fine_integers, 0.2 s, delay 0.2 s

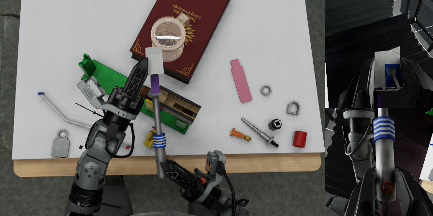R 148 -16 187, 59 78 24, 33 4 -94, 21. L 331 14 303, 83 -48 28, -34 -5 94, 29. Camera 125 -11 952, 18 -1 -98, -4 -100 0
14839,-1647,18727,-13429,2767,-7489,2102,33109,1381,30335,12540,5536,10793,2942

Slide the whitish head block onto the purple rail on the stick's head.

14832,-1649,18730,-13430,2767,-7491,0,32841,1336,30129,12566,5477,10855,0
